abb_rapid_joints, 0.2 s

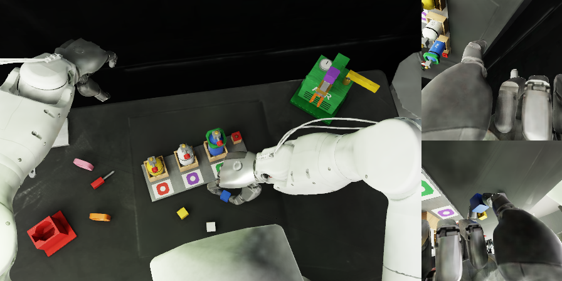R joints 120 -14 -73 99 -74 -36 10, 350 -48 48, -18 18 -97, -69 -73 0, 18, tips -49 -82 197, -47 -108 197, -27 -76 100, -7 -79 93, 14 -82 85. L joints 119 -28 -48 57 -72 4 16, 642 192 216, 11 -5 -99, 96 -26 12, 66, tips -54 58 198, -53 136 199, -26 77 98, -6 78 94, 16 80 88. Camera 170 25 1028, 32 -6 -94, -18 -98 0
T_ROB_R: MoveAbsJ [119.8,-14.3,-72.6,98.6,-73.6,-36.1,10.1], vmax, fine, tool0;
T_ROB_R: g_MoveTo 18.2;
T_ROB_R: Set_thumb [-48.8,-81.7,196.5];
T_ROB_R: Set_index [-47.4,-108.3,197.0];
T_ROB_R: Set_middle [-27.4,-76.0,99.8];
T_ROB_R: Set_ring [-7.0,-78.7,92.6];
T_ROB_R: Set_little [13.8,-82.0,84.5];
T_ROB_L: MoveAbsJ [119.3,-27.7,-47.9,57.1,-72.2,4.1,15.7], vmax, fine, tool0;
T_ROB_L: g_MoveTo 66.1;
T_ROB_L: Set_thumb [-54.5,57.6,198.3];
T_ROB_L: Set_index [-53.2,135.6,198.8];
T_ROB_L: Set_middle [-25.8,77.2,98.4];
T_ROB_L: Set_ring [-5.5,78.3,94.0];
T_ROB_L: Set_little [15.9,80.4,88.2];

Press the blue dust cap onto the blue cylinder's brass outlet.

T_ROB_R: g_MoveTo 0.0;
T_ROB_R: Set_thumb [-48.9,-81.6,196.5];
T_ROB_R: Set_index [-47.4,-108.2,197.0];
T_ROB_R: Set_little [13.9,-81.9,84.6];
T_ROB_L: MoveAbsJ [119.3,-27.7,-47.9,57.1,-72.2,4.0,15.6], vmax, fine, tool0;
T_ROB_L: g_MoveTo 68.5;
T_ROB_L: Set_thumb [-54.5,57.7,198.3];
T_ROB_L: Set_index [-53.1,135.4,198.8];
T_ROB_L: Set_middle [-25.8,77.2,98.5];
